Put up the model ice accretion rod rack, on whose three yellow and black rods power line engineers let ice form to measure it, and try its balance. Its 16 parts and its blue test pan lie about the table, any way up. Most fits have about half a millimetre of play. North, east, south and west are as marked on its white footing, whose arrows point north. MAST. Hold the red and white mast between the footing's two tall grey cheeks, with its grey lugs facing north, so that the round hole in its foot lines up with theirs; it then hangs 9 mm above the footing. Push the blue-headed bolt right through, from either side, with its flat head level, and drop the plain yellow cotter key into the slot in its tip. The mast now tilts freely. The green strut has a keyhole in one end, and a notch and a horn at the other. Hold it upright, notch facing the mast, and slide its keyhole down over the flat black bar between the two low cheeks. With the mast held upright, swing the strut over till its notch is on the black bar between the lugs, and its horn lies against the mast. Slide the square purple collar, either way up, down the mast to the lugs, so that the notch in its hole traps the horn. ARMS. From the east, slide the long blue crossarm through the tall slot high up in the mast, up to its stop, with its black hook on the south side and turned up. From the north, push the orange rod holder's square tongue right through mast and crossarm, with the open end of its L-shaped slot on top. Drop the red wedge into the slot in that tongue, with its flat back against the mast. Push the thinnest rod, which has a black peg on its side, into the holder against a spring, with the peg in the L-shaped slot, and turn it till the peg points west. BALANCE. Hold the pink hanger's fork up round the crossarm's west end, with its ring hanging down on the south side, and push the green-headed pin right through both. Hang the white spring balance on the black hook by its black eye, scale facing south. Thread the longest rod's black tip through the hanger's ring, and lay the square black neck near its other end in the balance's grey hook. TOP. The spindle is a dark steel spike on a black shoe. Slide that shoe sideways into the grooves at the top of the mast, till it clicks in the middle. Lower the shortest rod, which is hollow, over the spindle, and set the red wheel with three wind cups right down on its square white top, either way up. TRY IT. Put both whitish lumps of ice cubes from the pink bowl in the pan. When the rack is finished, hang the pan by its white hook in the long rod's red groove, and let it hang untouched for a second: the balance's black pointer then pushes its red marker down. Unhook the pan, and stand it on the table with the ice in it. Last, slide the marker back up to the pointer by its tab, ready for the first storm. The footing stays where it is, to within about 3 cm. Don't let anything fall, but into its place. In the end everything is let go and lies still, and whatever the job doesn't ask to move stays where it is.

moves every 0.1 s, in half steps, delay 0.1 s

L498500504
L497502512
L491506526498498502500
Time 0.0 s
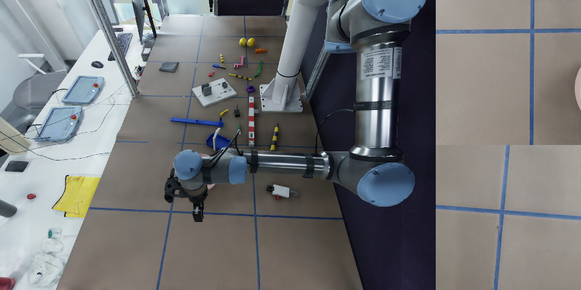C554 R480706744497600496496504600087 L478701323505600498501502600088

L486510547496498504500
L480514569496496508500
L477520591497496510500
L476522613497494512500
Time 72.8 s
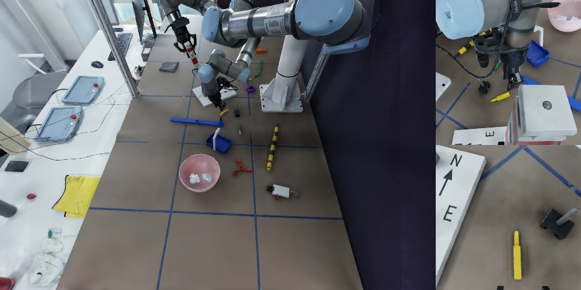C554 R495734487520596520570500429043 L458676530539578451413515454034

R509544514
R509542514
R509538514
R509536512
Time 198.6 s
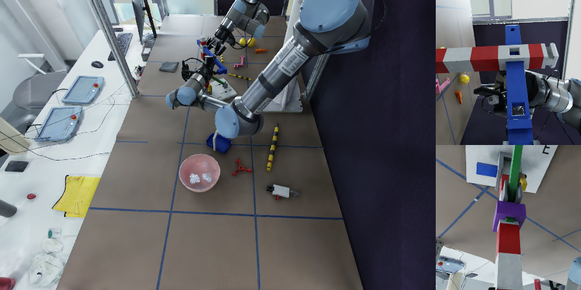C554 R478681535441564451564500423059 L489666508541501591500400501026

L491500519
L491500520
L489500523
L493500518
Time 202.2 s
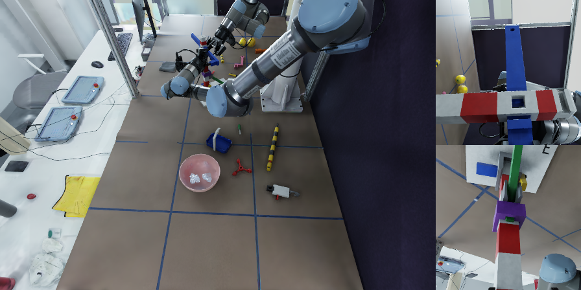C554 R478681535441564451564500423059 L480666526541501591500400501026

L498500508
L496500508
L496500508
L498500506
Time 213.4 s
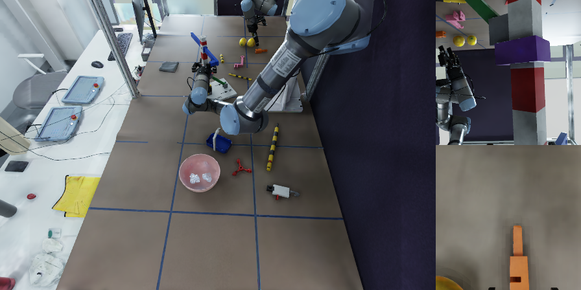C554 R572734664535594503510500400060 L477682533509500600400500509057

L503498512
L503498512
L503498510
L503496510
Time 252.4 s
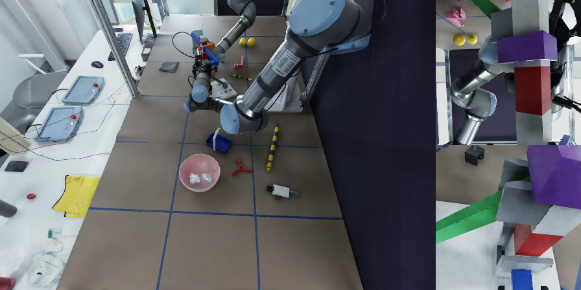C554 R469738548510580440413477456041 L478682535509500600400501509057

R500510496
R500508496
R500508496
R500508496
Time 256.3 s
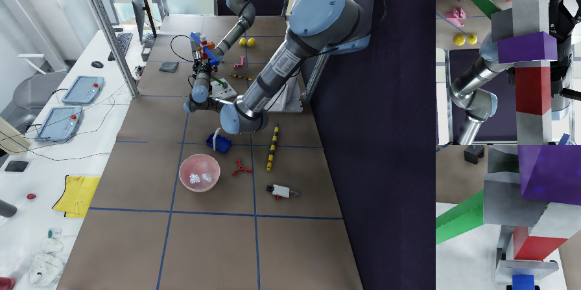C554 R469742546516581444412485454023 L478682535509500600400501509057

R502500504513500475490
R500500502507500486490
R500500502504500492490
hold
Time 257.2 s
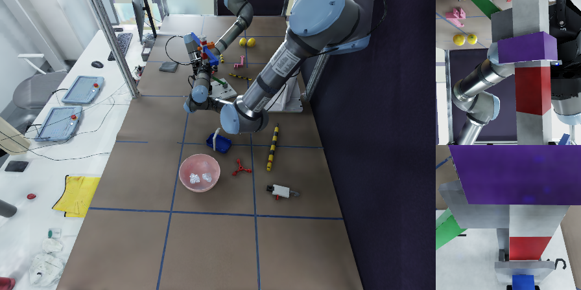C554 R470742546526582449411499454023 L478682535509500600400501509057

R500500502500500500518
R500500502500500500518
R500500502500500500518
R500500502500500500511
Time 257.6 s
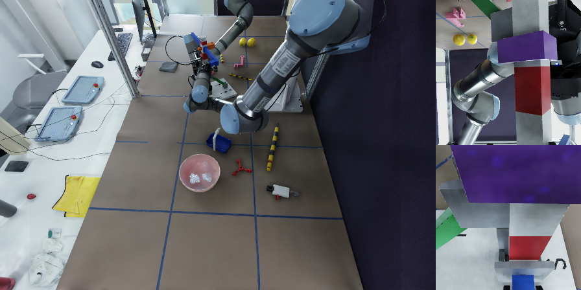C554 R470742546526582449411499454035 L478682535509500600400501509057

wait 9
R494488506
R491476515
R484452531
R476430545
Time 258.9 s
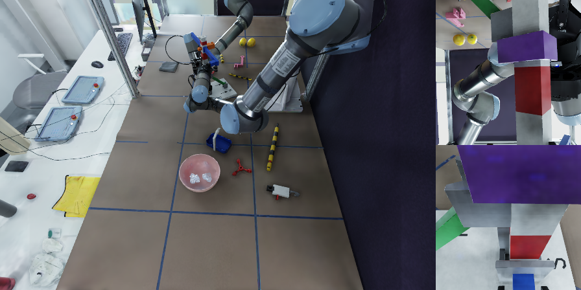C554 R469741546526582449411499454041 L478682535509500600400501509057

R476426547
R478430545
R484450533
R489468521
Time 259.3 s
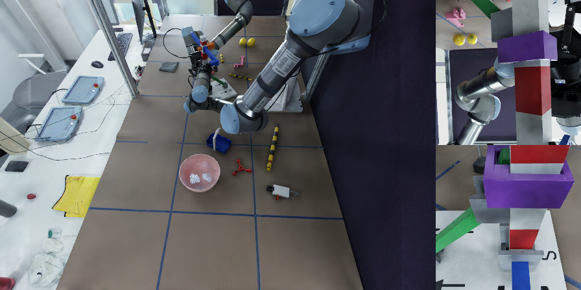C554 R467733552526582449411499454041 L478682535509500600400501509057

R495482512
R496492506
R498496502
hold
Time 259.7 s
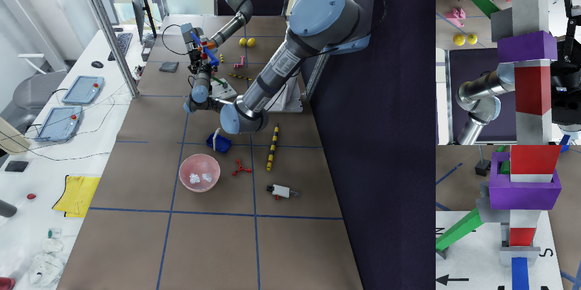C554 R466730553526582449411499454041 L478682535509500600400501509057

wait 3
R498504502502504498500
R496508506506510492500
R491516517515520483500
R485526529525534473500
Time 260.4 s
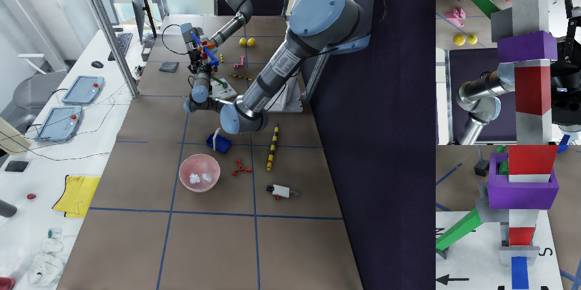C554 R466730554526582449411501455041 L478682535509500600400501509057

R482532541534548462500
R479538553544562454500
R479542565553576443500
R480544575561588437500
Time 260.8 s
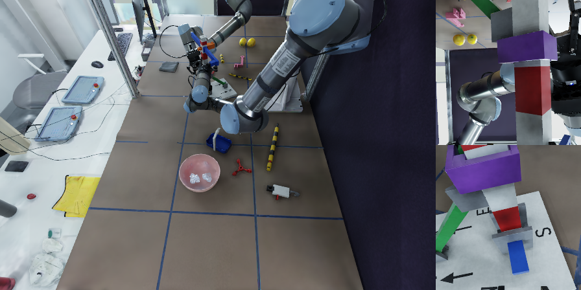C554 R464733559530584455406519473041 L478682535509500600400501509057

R482544585569598432500
R487540593574606428500
R493534596580612426500
R501526600584616425500
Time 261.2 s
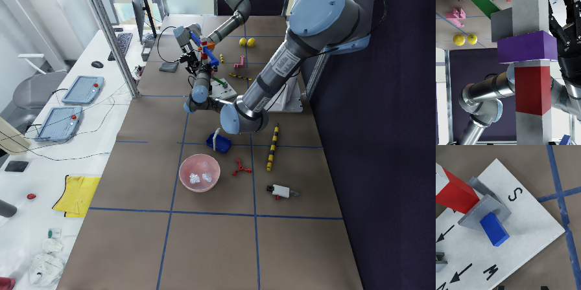C554 R461739568538586466413546518041 L478682535509500600400501509057

R507518600586618425500
R513508595588618427500
R517500591587616431500
R520492583585612435500
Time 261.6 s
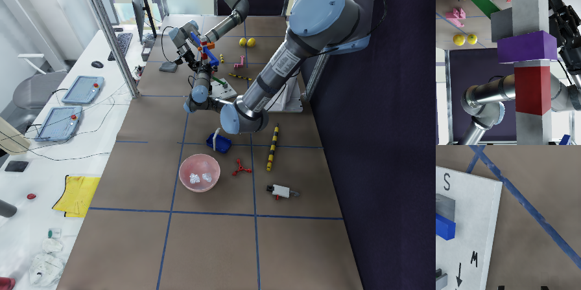C554 R462742581550583475451551571041 L478682535509500600400501509057

R524486575581604440500
R523482565577596444500
R523480555569586450500
R520480545560572457500
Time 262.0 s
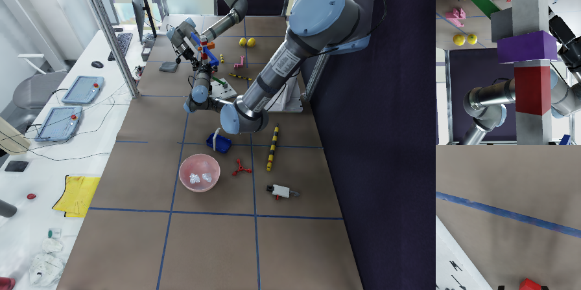C554 R465740590560577477500528596041 L478682535509500600400501509057

R518480535548558465500
R511484523535542474500
R507490514523528485500
R504494508514516491500
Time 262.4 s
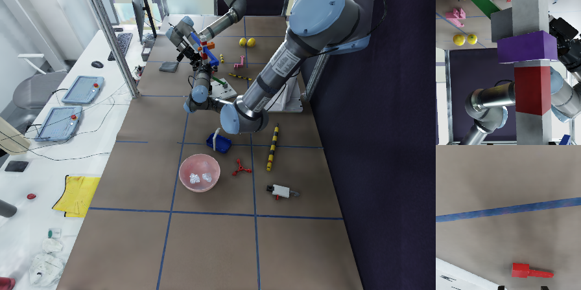C554 R467738595566572477528505596041 L478682535509500600400501509057

R502496502508508496500
hold
hold
hold
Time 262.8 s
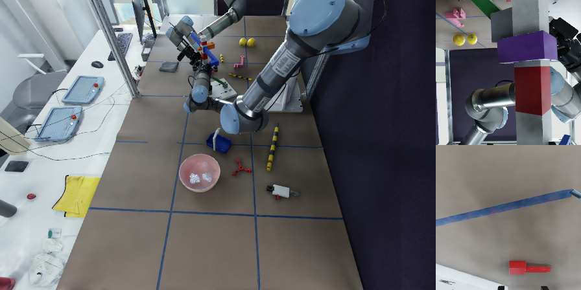C554 R468738596567571477533500595041 L478682535509500600400501509057

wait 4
R506510498
R514518495
R522526493
R532532490
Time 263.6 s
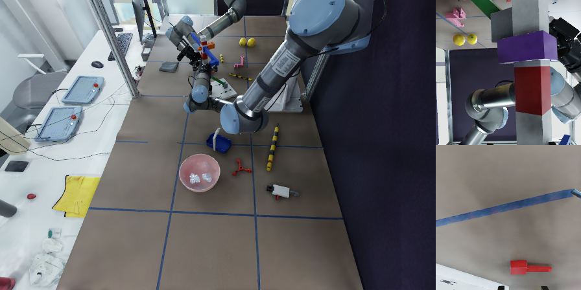C554 R467738595567571477533500594041 L478682535509500600400501509057

R535534488
R533532488
R532528490
R528526491
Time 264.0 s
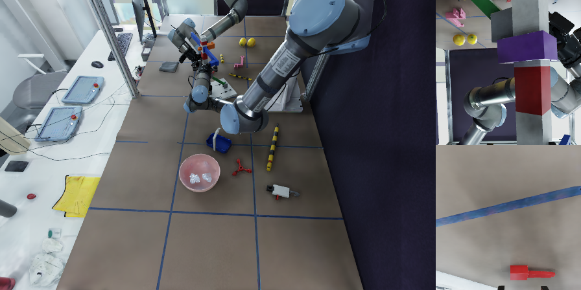C554 R471741594567571477533500594041 L478682535509500600400501509057

R526524491
R524524491
R524522493
R522520493
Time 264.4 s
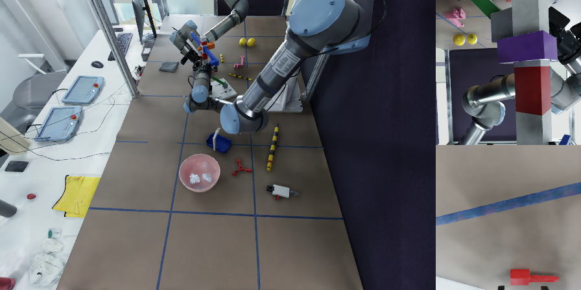C554 R473744593567571477533500594041 L478682535509500600400501509057

R520518493
R520516493
R518514495
R516514495
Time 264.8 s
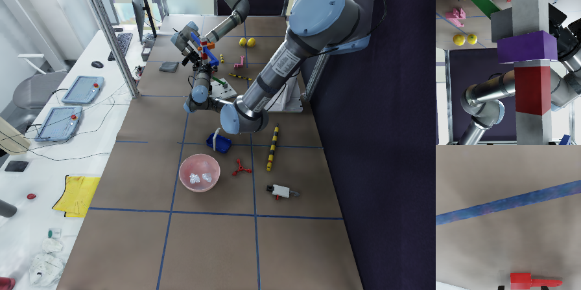C554 R475746593567571477533500594041 L478682535509500600400501509057

R516512495
R514512495
R512510495
R512510495
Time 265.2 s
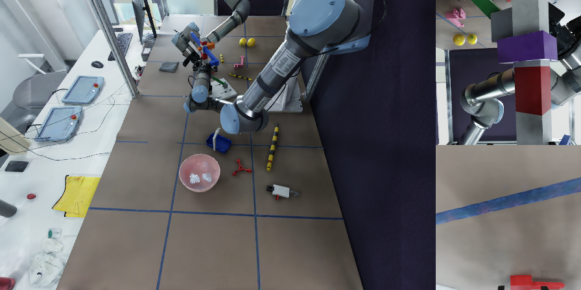C554 R476747592567571477533500594041 L478682535509500600400501509057

R512510495
R512510497
R512508497
R512508497
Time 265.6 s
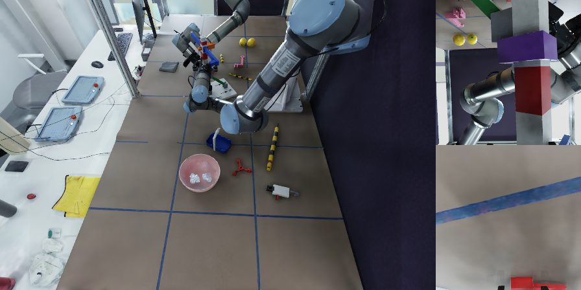C554 R477748592567571477533500594041 L478682535509500600400501509057

R512508497
R512508495
R512508495
R512508495
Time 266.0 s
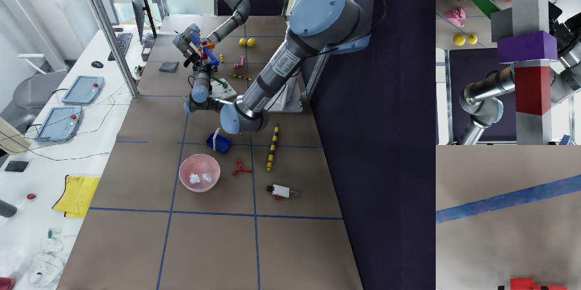C554 R477749592567571477533500594041 L478682535509500600400501509057

R512510495
R510508497
R508506498
R508506498
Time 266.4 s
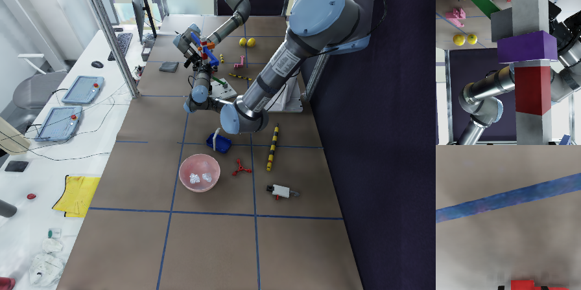C554 R478749592567571477533500594041 L478682535509500600400501509057

R506504498
R506504498
R506504500
R504502500
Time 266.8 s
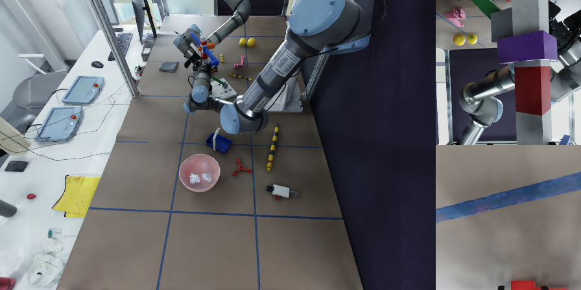C554 R479750591567571477533500594041 L478682535509500600400501509057

hold
hold
hold
hold
R500500500500500502460
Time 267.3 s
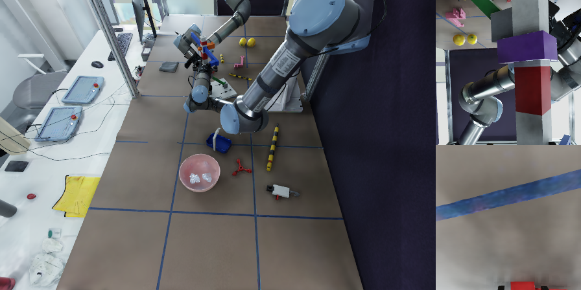C554 R479750591567571477533500595041 L478682535509500600400501509057

R500500500500500502460
R500500500500500502460
hold
R500500500500500500474
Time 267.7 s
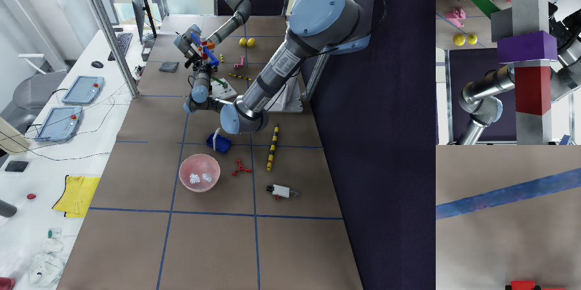C554 R479750591566571477533500594025 L478682535509500600400501509057

R500500500500500500475
R500500500500500500475
R500500500500500500475
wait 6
R500496500
R500490500
R500478500
R500466500
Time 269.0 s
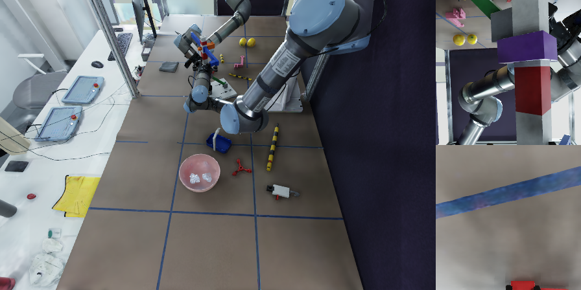C554 R479750591566571477533500595025 L478682535509500600400501509057

R498458502
R496450504
R496454504
R496462504
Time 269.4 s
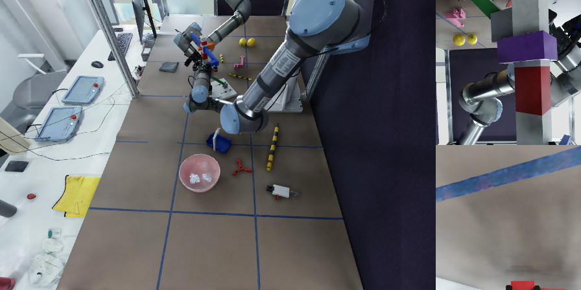C554 R480745591566571477532500595025 L478682535509500600400501509057

R496472502
R496482502
R496490502
R496494502
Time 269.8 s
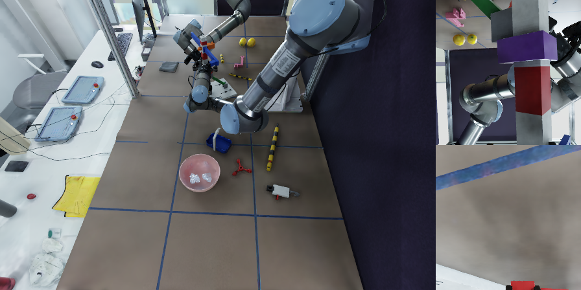C554 R480742591566571477532500595025 L478682535509500600400501509057

R496496504
R496496502
R496498502
hold
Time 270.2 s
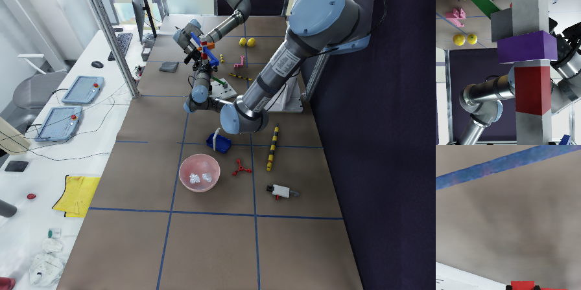C554 R479741591566571477533500595025 L478682535509500600400501509057

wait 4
R502500500498496502490
R502500500496494506490
R504498500491486515490
R506498502487480523490
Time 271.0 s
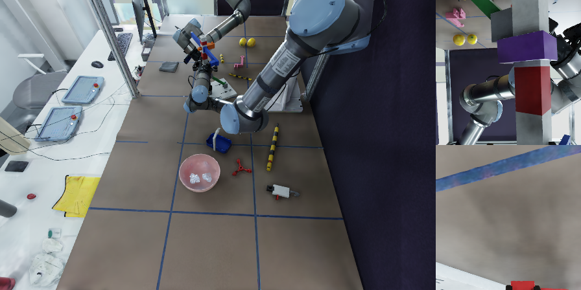C554 R479741591566572477532501595025 L478682535509500600400501509057

R508498504482472533490
R510498503480468539490
R512496503478464543490
R512496503476462545490
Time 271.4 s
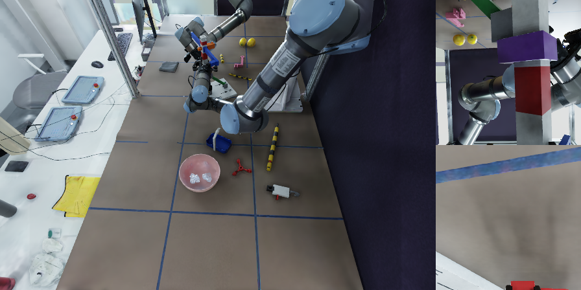C554 R479741592559578479521511597025 L478682535509500600400501509057

R512496503476462545490
R510494505474460547490
R508494506474460547490
R506492508474460547490
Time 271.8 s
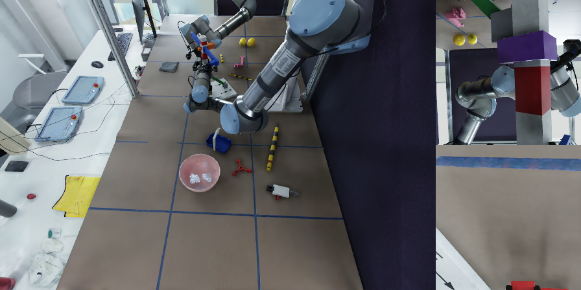C554 R480740593546586479502523597025 L478682535509500600400501509057

R505492510474460547490
R503492510474460547490
R503492510474460547490
R501492510474460547490
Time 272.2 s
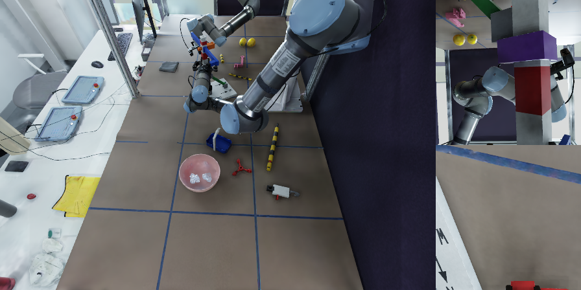C554 R480740594532592476481531593025 L478682535509500600400501509057

R502492508476460547490
R502492508476460547490
R504494504476460547490
R504496502474460547490
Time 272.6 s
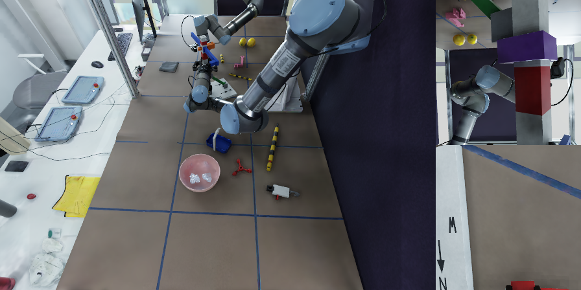C554 R480739596518594471459534585025 L478682535509500600400501509057

R506498500474460545490
R506498498474460545490
R508498498474460545490
R508498498474460547490
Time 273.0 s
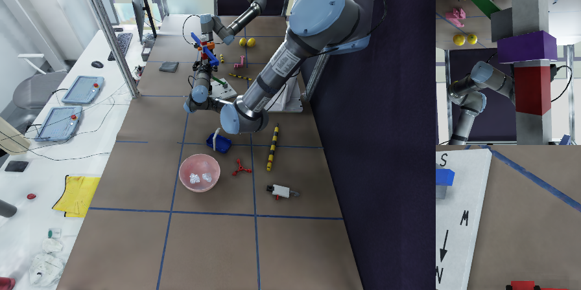C554 R480738596505593463439532573025 L478682535509500600400501509057

R508502500474460547490
R508508504474462547490
R508512506478464543490
R508514506480468537490
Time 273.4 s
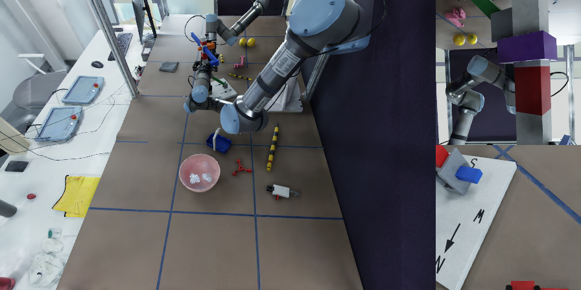C554 R480738596494588453423526558025 L478682535509500600400501509057

R508516506484472533490
R508514504487478525490
R506514504489482523490
R506512504489484521490
